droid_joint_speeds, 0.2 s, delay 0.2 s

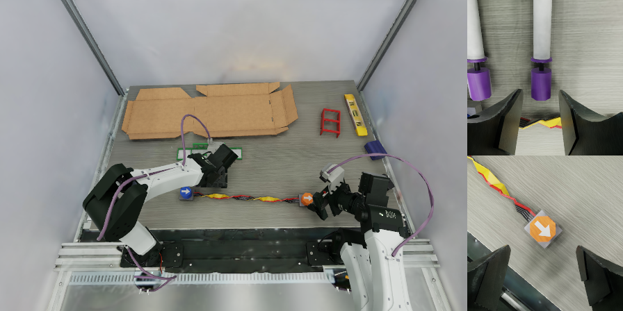R joints -12 28 26 -52 -38 -39, 159 -250 94, 58 49 -65, 65 -76 0, 76. L joints -46 94 54 -30 -20 -40, 251 101 29, 46 0 -89, -2 -100 -1, 42. Camera -112 24 853, 50 1 -87, -1 -100 -2

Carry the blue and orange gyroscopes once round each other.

[0.00, 0.00, 0.00, 0.00, 0.00, 0.00, 0.18, 0.15, -0.74, -0.62, 0.40, 0.28, 0.70, 0.45]
